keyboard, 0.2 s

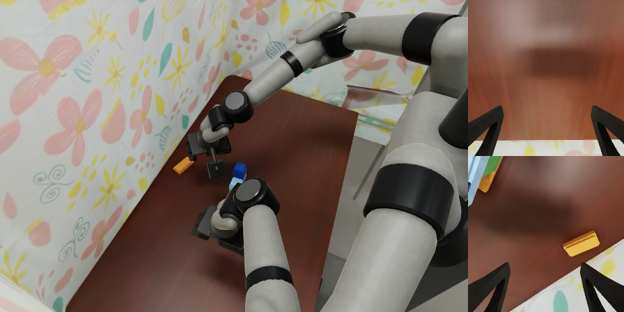R -78 825 607, -9 98 17, -96 -4 -28, 72. L -18 759 308, 0 100 -2, 91 -1 -40, 89. Camera 930, 0 81 59, 100 0 0

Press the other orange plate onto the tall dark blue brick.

R> a21 f14 w7 i2 q7 z5
